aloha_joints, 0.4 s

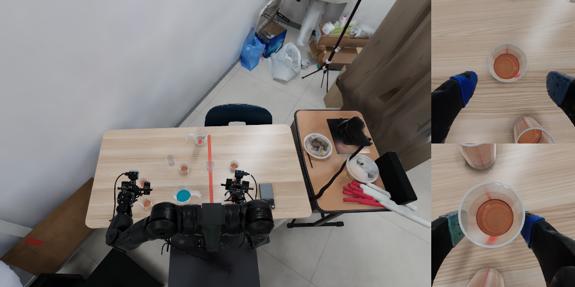R joints -8 9 -17 86 13 -26 -33, 288 -147 60, 63 -11 -77, -16 -99 1, 49. L joints 18 -55 0 76 -51 -14 21, 270 361 105, 64 -5 -77, -7 -100 0, 70. Camera -171 5 1276, 50 -3 -87, -3 -100 2
[0.321, -0.964, -0.006, 1.332, -0.892, -0.250, 0.374, 0.75, -0.136, 0.149, -0.294, 1.506, 0.222, -0.447, -0.576, 0.53]

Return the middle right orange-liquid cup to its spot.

[0.321, -0.964, -0.006, 1.332, -0.892, -0.250, 0.374, 0.75, -0.082, 0.082, -0.330, 1.411, 0.194, -0.478, -0.534, 0.50]
